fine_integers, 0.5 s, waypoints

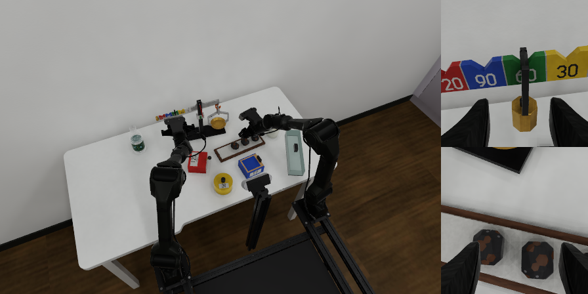R 407 -197 116, 52 24 -82, 28 -96 -10, 50. L 556 83 173, 96 -15 -26, -15 -99 0, 39. Camera -316 243 1181, 53 -23 -81, -40 -92 0
40706,-19733,11642,-28187,-3527,-8430,4998,55645,8316,17301,24101,-1854,18568,3866

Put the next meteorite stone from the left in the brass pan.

38496,-13361,9697,-26508,-1318,-12954,4984,55641,8292,17314,24098,-1865,18569,3994
